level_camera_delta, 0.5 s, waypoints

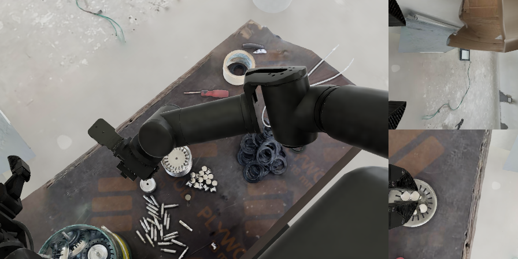R -173 951 209, -21 96 16, 62 0 79, 15. L -450 746 145, -51 57 64, 78 0 62, 105. Camera 995, 0 95 31, 100 0 0

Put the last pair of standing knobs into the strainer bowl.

R497501498500500500485
